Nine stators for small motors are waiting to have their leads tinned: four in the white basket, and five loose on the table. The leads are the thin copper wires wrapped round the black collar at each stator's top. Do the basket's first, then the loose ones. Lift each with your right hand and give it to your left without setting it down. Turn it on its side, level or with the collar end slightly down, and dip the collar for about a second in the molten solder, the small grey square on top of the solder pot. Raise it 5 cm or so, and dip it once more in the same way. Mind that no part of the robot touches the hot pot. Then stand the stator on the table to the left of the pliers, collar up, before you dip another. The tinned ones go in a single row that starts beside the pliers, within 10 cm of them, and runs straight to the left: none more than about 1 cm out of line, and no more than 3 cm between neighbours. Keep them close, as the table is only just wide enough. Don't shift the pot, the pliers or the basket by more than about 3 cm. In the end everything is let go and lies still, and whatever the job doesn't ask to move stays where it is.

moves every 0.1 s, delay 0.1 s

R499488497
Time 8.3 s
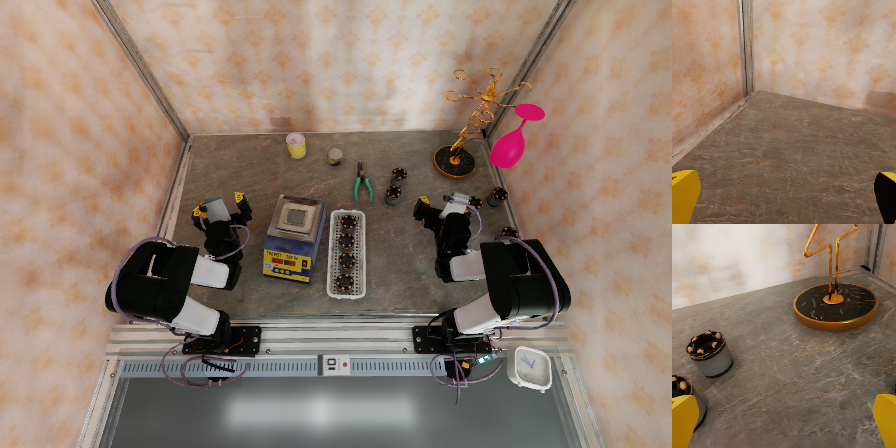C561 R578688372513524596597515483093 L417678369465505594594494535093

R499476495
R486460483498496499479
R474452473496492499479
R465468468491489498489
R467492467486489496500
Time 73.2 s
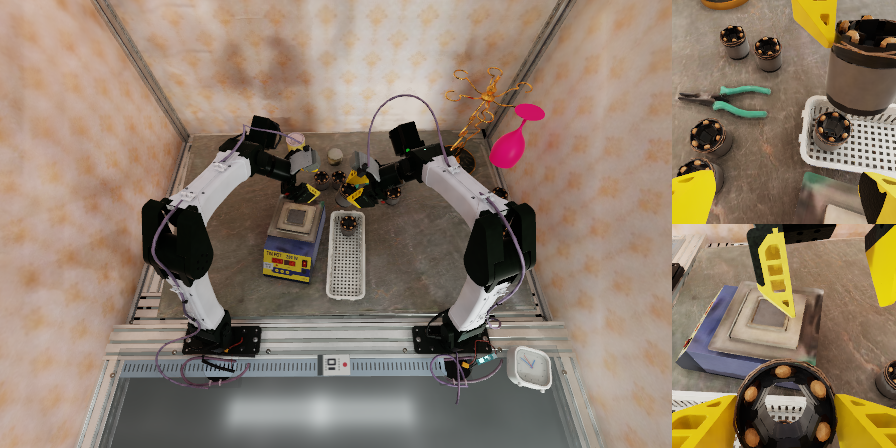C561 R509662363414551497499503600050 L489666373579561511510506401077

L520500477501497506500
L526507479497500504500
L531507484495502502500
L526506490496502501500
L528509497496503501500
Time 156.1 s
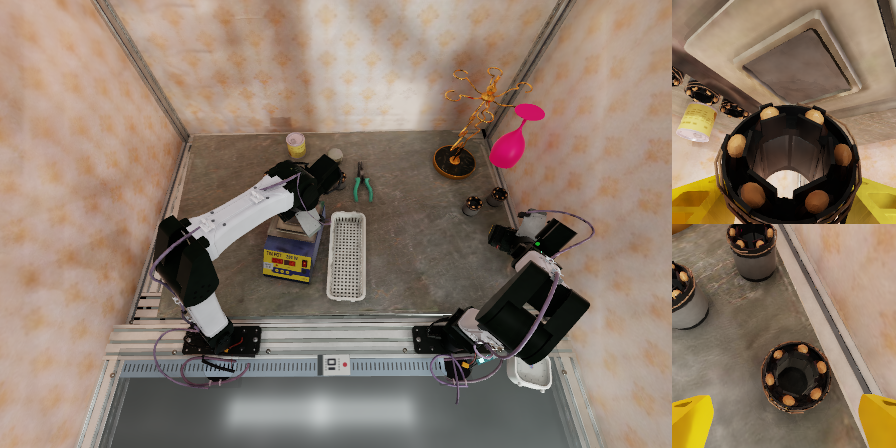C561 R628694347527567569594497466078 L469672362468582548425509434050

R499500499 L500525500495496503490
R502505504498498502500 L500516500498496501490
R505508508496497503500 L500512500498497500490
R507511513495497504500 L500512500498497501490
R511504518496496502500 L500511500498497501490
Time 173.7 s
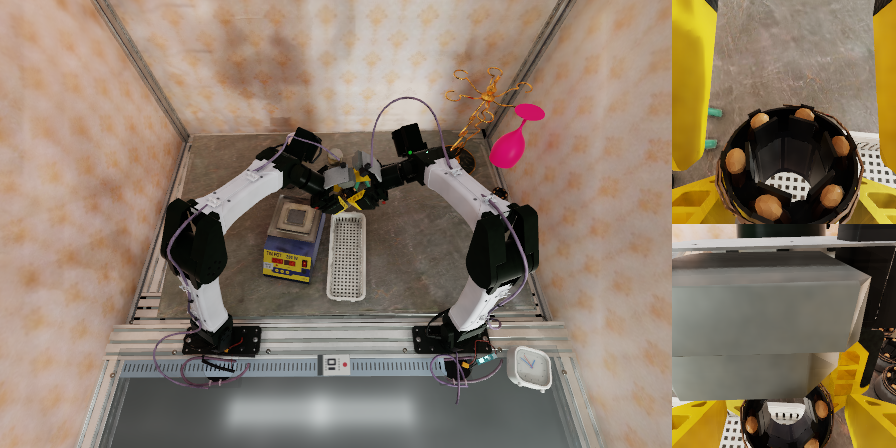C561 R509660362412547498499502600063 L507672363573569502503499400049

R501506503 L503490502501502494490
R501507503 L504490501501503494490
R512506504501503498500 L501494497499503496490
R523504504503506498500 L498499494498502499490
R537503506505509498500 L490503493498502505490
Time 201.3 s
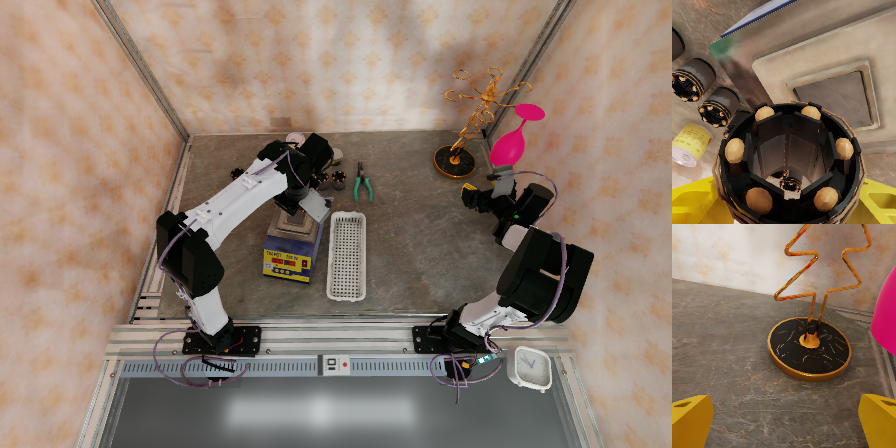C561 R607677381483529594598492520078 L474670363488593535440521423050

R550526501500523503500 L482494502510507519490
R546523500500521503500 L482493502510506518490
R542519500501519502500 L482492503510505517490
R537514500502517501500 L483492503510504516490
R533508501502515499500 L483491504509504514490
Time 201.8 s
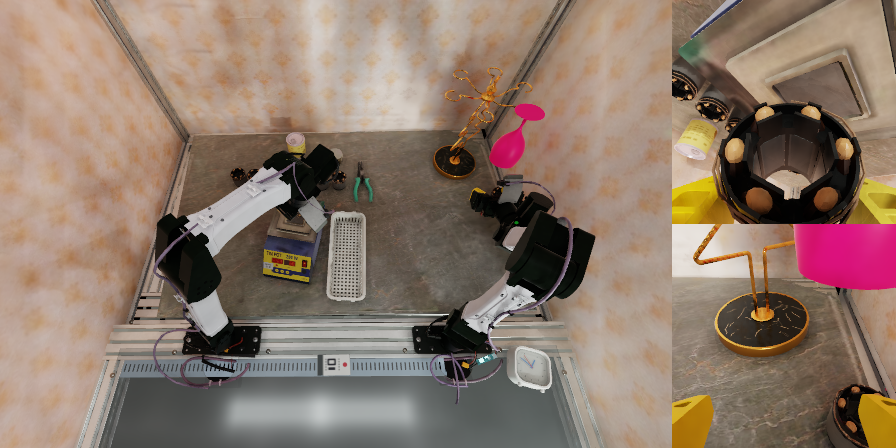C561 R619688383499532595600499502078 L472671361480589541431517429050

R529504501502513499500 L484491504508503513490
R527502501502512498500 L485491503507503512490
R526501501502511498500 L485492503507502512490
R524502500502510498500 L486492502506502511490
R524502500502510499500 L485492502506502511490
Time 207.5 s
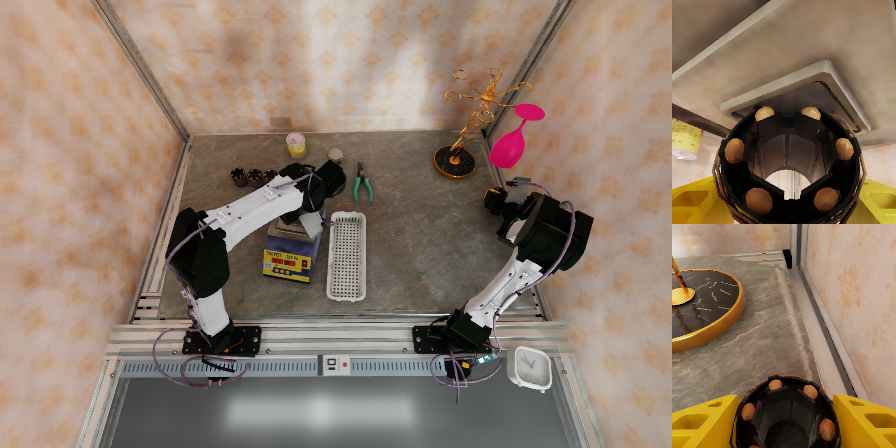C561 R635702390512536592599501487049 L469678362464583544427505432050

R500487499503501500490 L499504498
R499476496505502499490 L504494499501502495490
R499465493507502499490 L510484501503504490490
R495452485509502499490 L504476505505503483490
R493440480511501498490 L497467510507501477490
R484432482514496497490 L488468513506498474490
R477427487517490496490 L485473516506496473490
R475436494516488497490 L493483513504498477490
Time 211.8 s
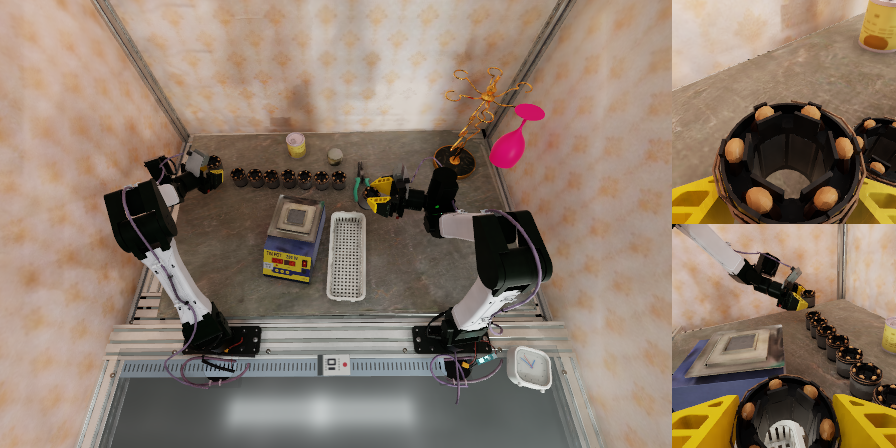C561 R522668365402505520520510597049 L400698414548537579584508446050

R473475492509486504490 L509499499506508494490
R474476492509486504490 L508500498506508495490
R478477492508488503490 L509498498507509496490
R483478493508490503490 L509496497507509496490
R488479494508492503490 L509494497508509496490
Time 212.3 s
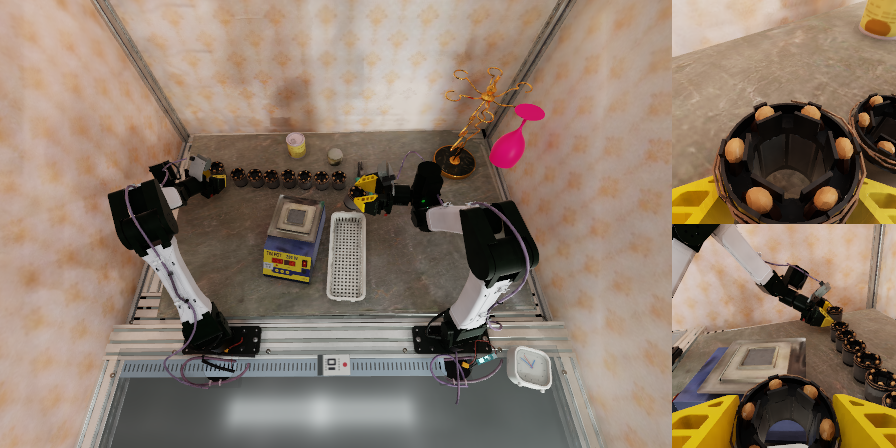C561 R513666364400503508508509599049 L400705413549540577584501446050

R490481494507493503490 L509493497508509496490
R491481495507493503490 L509493497508508496490
R490480495507493503490 L509493498508508496490
R490479495507494503490 L508492498508508496490
R491479494507494503490 L508491499508509496490
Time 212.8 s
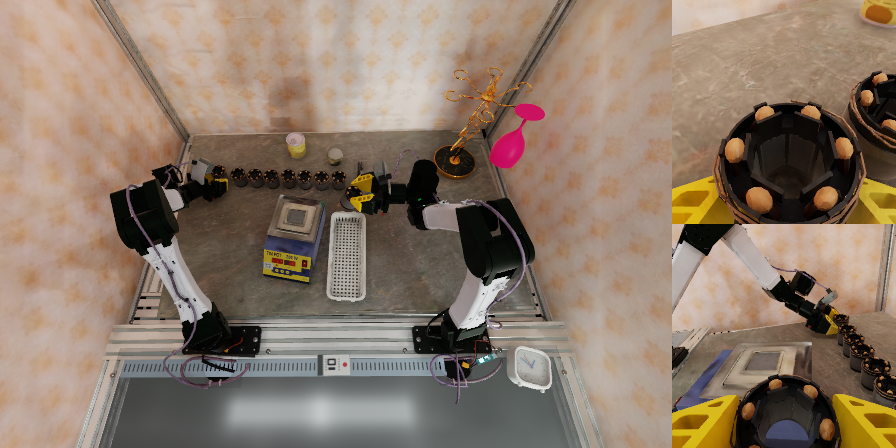C561 R511666364400503504505509599049 L401709412550541576584498446050

R493480495507495502490 L508488499509508497490
R494481496508495502490 L507485500509508497490
R495481496507495502490 L507484500510508497490
R495483495507495502490 L507484500510508497490
R495483495506495502490 L507484500510508497490
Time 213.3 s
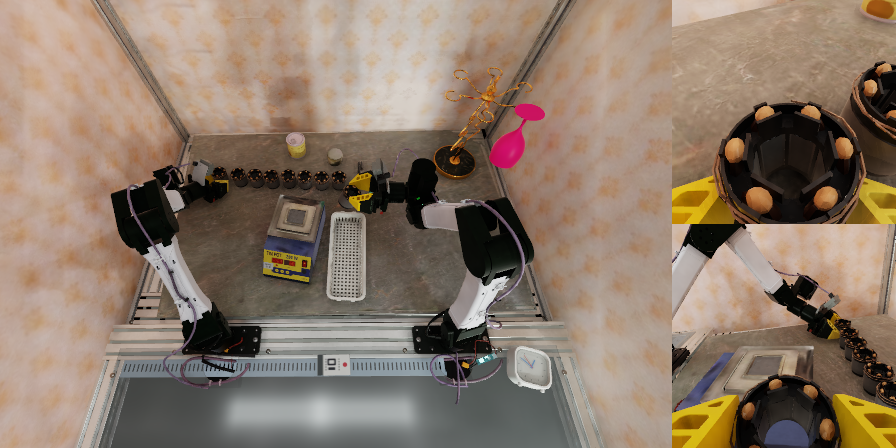C561 R510664364400502503503508600049 L401710412550542576584497446050

R496486495506496502490 L507485500509508497490
R498489496505498502490 L507488499507507497490
R499491497504499501490 L507491499505506497490
R500493499 L506494498503505498490
R500494500 L504497499501503499490
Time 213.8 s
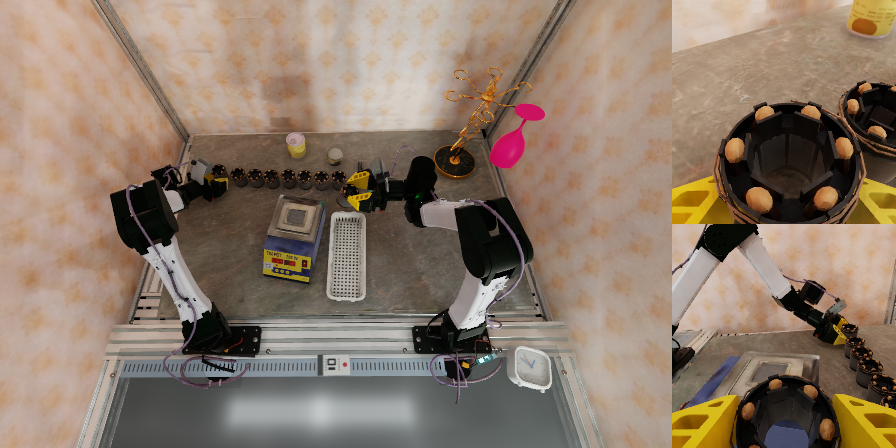C561 R509662363400501499499504600049 L402707412555535576581500442050

R500494500 L502499499
R500495500
R500496500
R501496500
R500496500
R500496500
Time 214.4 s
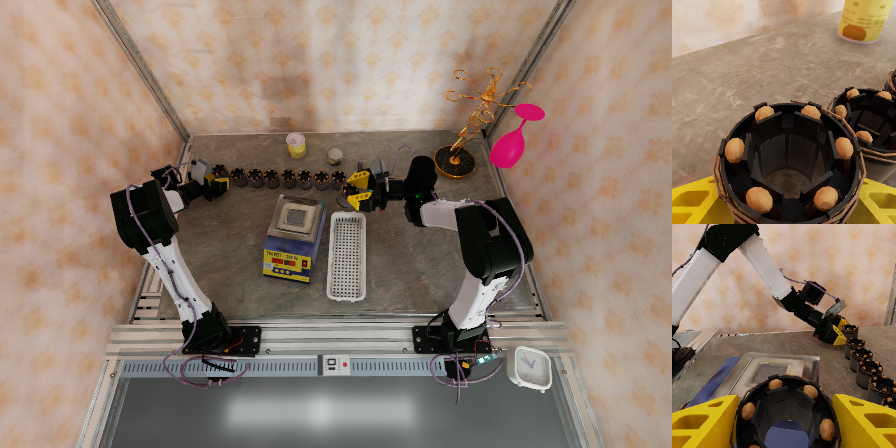C561 R509662363400501499499504600049 L403706412557534575580499440050

R500498500
hold
hold
hold
hold
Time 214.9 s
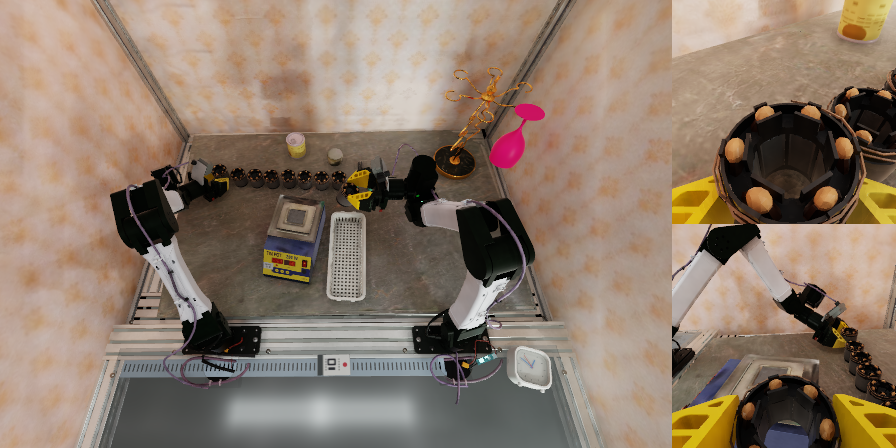C561 R509660363400500499499502600049 L403706412557534575580500440050

hold
hold
hold
L499499501
L499498502
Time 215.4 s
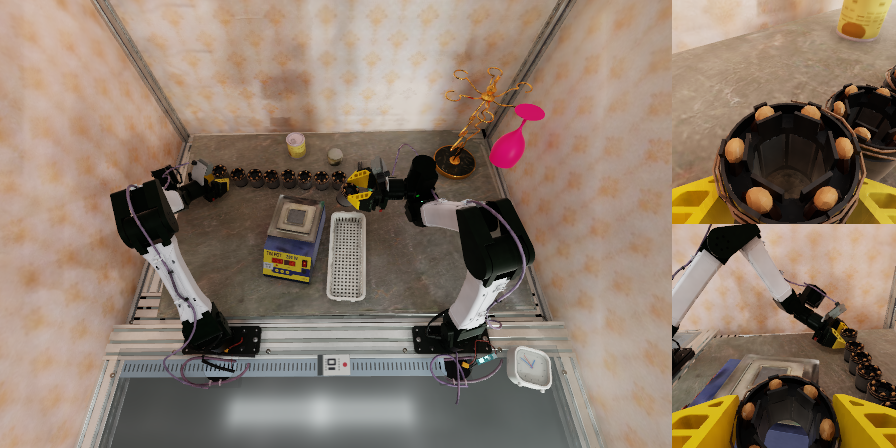C561 R509660363400500499499502600049 L403707412557534575580499440050

L499503501500500500490
L500507500499500499490
L500511499
L500515499497500498490
L500513499
L500508500
L500503501500500500514
L499501501500500500512
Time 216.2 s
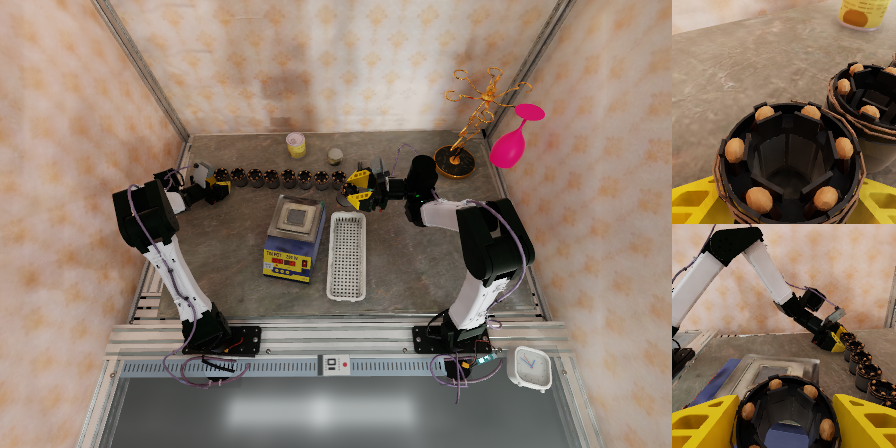C561 R509661363400500499499503600049 L403710411557536574580496440050

L499501501500500500511
L500502500
L501504498
L501504498
L496500493500499500500
L492495487500497500500
L487488475498495499500
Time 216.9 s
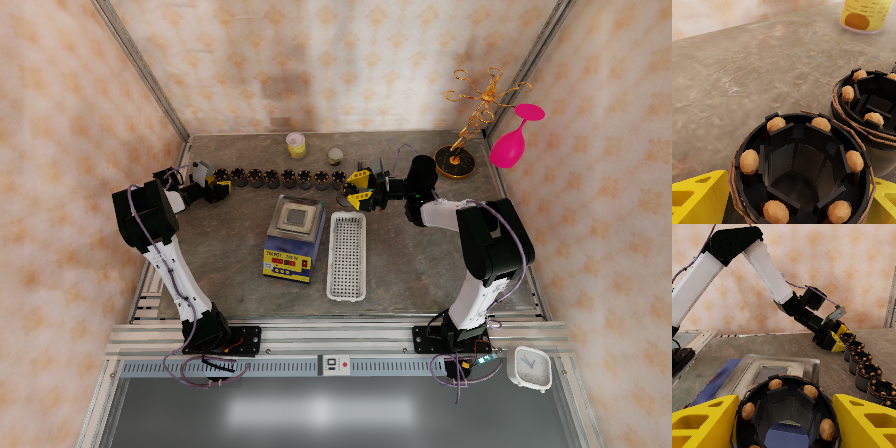C561 R509661363400500499499503600049 L403709411557535574580497440062

L485480465497494499500
L487473469497494499500
L503469471496499500516
L521471471495503500516
L534474466492506500508
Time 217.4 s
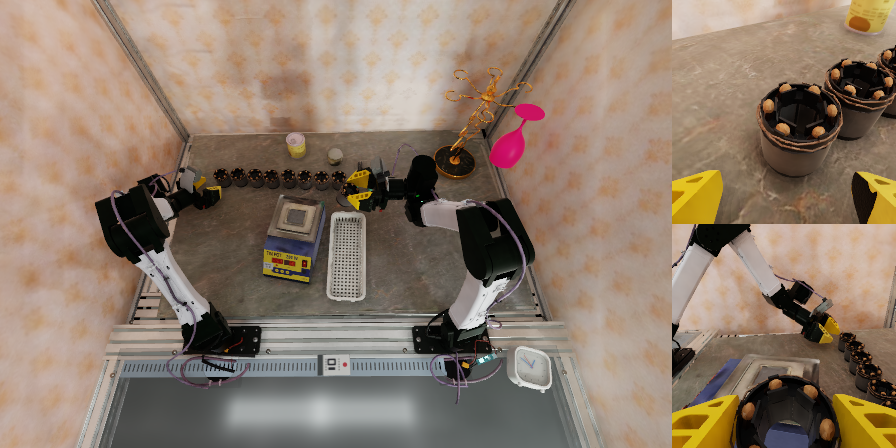C561 R509661363400500499499503600049 L397704402552536577584496446073

L528483472493505499500
L534483477494508501500
L539485478495509502500
L547482475495511503500
L537484479496509502500
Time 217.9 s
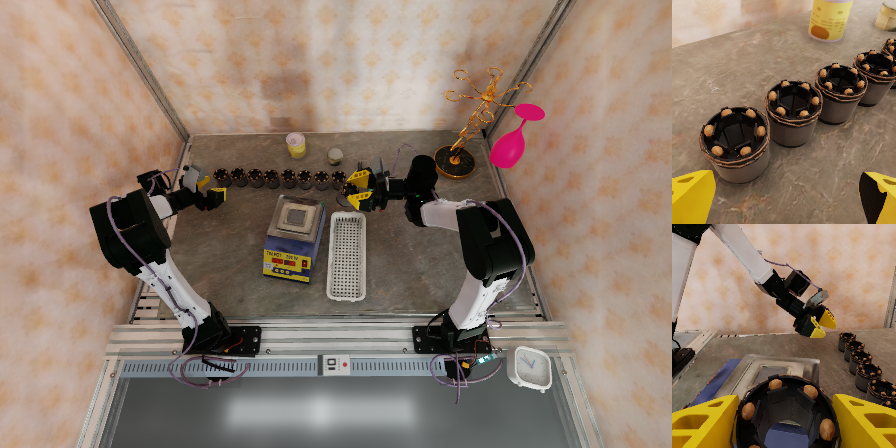C561 R509661363400500499499503600049 L406696395557540572579497439077

L535484479496508503500
L537486477494508503500
L543484473493510504500
L535488477494508503500
L534489476494508504500
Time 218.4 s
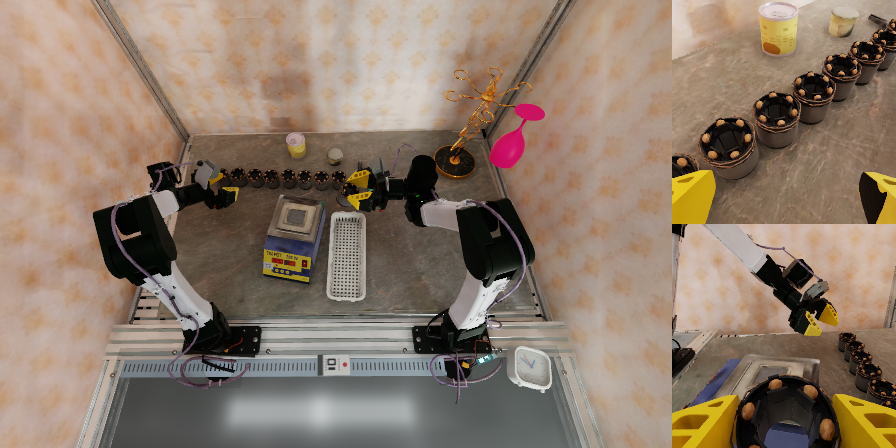C561 R509661363400500499499503600049 L420688391564542564571500430077

L535491475493507505500
L540487473493509506500
L533489477495507505500
L532489477496507505500
L532488478496507505500
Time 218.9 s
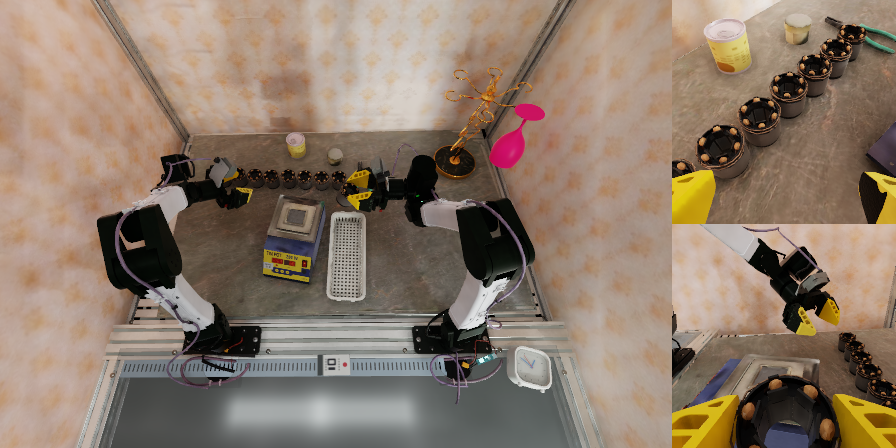C561 R509661363400500499499503600049 L433682386569546556562502422077

L538485477496509506500
L531487480497507505500
L530485480497507505500
L531483480497508506500
L537480479498509507500
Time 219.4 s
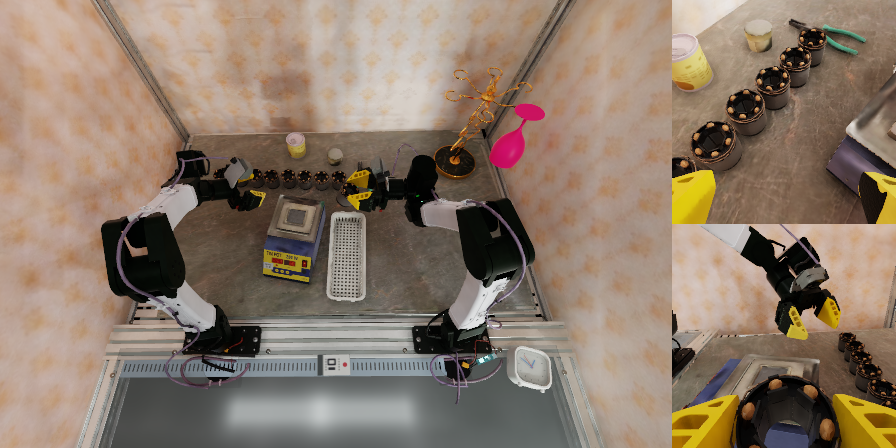C561 R509661363400500499499503600049 L445679381572550547553503415077

L530482482499507506500
L528483481499507506500
L529484481498507506500
L536481480499509507500
L530483481500508505500
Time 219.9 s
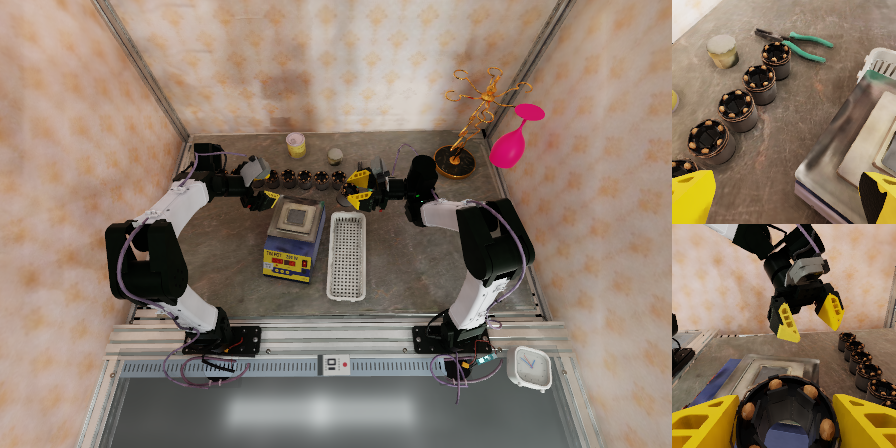C561 R509661363400500499499503600049 L458674377575554538542505409077

L529484479499507506500
L530486477497507507500
L534485476496508508500
L526487479497507506500
L524491478495506507500
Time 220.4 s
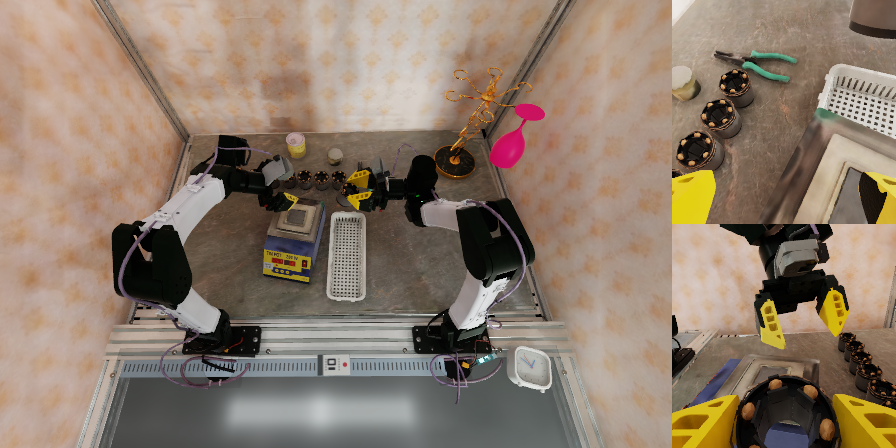C561 R509661363400500499499503600049 L473670371577558527528508404077

L526496476493506509500
L531496475493507510500
L538498477494509507500
L536504483493508506500
L534507488493507505500
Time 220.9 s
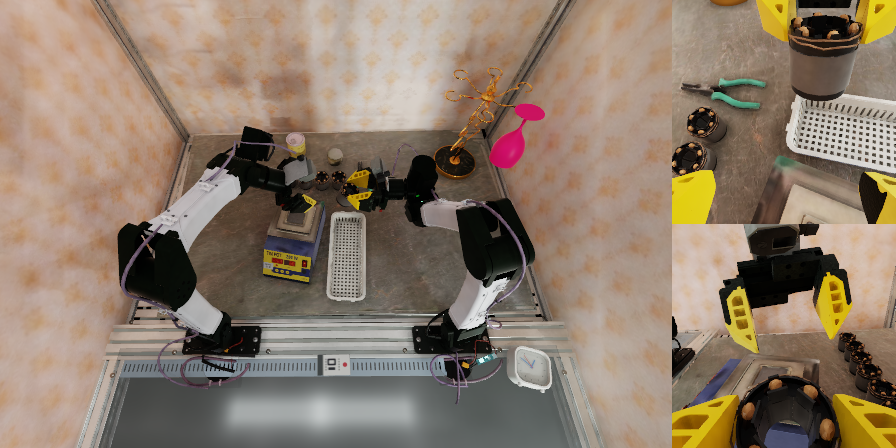C561 R509661363400500499499503600049 L487664365577562517515509402077

L536510491492506504500
L538511492492505503500
L530511493492503503500
L528513494492503503500
L527513496492503503500
